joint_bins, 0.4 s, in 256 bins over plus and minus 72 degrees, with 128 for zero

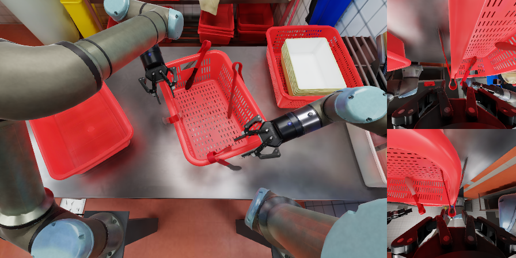R joints 60 -100 131 -63 -52 -163, 264 -137 199, -29 86 -41, -94 -34 -6, 50. L joints 68 -54 73 -51 -129 165, 449 112 198, -84 -35 -41, 34 -94 9, 50. Camera 72 3 749, 42 2 -91, 1 -100 -1

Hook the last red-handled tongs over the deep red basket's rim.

125 123 116 139 122 133 146 130 128 114 135 133 120 146
